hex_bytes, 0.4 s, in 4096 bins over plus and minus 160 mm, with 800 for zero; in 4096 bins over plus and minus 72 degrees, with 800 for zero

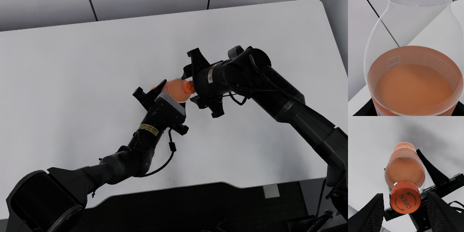R 41 692 327, -37 89 29, 38 42 -82, 43. L -4 799 362, 39 30 87, 74 47 -49, 60. Camera 953, 0 94 35, 100 0 0

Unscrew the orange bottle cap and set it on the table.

8048028088037FC802916800800800800800800CDF
